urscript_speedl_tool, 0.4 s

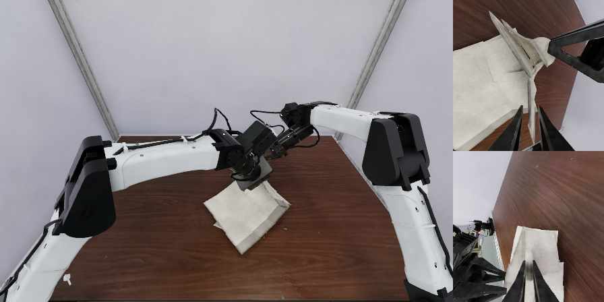R 117 447 503, -78 60 -16, 43 71 55, 10. L 108 449 404, 45 81 38, 80 -55 24, 24. Camera 575, 0 63 77, 100 0 0

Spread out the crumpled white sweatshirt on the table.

speedl(in_tool([0.000, 0.000, 0.000, 0.00, 0.00, 0.00]), a=5) # right
rq_move(255) # right
speedl(in_tool([-0.001, 0.002, -0.001, -0.01, 0.00, 0.01]), a=5) # left
rq_move(211) # left
